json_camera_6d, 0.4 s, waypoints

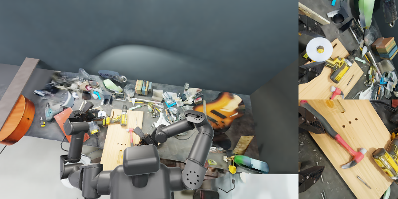R -73 328 1213, -37 24 90, 64 -63 43, 84. L -380 118 1198, 47 -1 89, 69 62 -36, 63. Camera 1308, 0 -44 -90
{"right": {"position": [-0.073, 0.328, 1.213], "rotation": [-0.674, -0.734, -0.079, 0.639, -0.634, 0.434], "gripper": 0.084}, "left": {"position": [-0.380, 0.118, 1.198], "rotation": [0.551, -0.781, -0.295, 0.693, 0.625, -0.360], "gripper": 0.063}}

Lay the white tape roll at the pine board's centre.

{"right": {"position": [-0.025, 0.329, 1.218], "rotation": [-0.849, -0.425, -0.313, 0.241, -0.840, 0.487], "gripper": 0.084}, "left": {"position": [-0.347, 0.155, 1.198], "rotation": [0.628, -0.716, -0.305, 0.599, 0.695, -0.399], "gripper": 0.042}}
